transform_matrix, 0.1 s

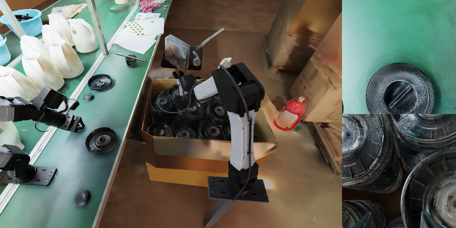R 428 -181 -1, 54 27 -79, 35 -93 -9, 38. L 228 302 42, 45 -10 -89, -23 -97 0, 85. Camera -230 -170 672, 65 4 -76, 6 -100 0
right matrix: 0.766 0.347 0.542 0.428 0.229 -0.934 0.275 -0.181 0.601 -0.086 -0.794 -0.001; gripper: 0.038
left matrix: 0.864 -0.226 0.450 0.228 -0.201 -0.974 -0.105 0.302 0.462 0.000 -0.887 0.042; gripper: 0.085

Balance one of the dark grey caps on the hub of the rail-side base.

right matrix: 0.766 0.347 0.541 0.428 0.229 -0.934 0.275 -0.181 0.601 -0.087 -0.795 -0.001
left matrix: 0.873 -0.226 0.433 0.228 -0.202 -0.974 -0.100 0.302 0.444 0.000 -0.896 0.030
